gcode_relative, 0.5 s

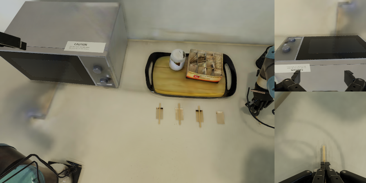R 428 -428 35, -32 -18 -93, -48 88 0, 3. L 375 466 430, 49 1 -87, 0 100 1, 88. Camera 96 4 778, 44 14 -89, 17 -98 -8

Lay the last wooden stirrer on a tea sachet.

T1 G91 G1 X-21.1 Y87.1 Z-13.6 A-0.3 B0.9 C-15.3 S0.3
T2 G91 G1 X0.0 Y0.0 Z0.0 A0.0 B0.0 C0.0 S87.6
